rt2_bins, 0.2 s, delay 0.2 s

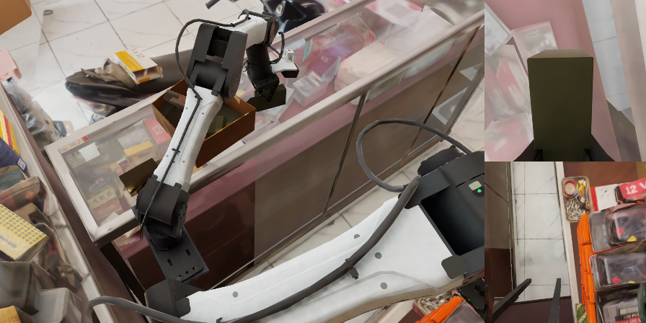R 276 -194 511, 48 -1 -88, 0 -100 1, 98. L 440 436 133, 16 -13 -98, -21 -97 9, 22. Camera -33 -198 957, 29 48 -83, 85 -52 0

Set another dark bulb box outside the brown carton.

0 128 128 128 128 128 128 0 130 129 133 129 127 128 202
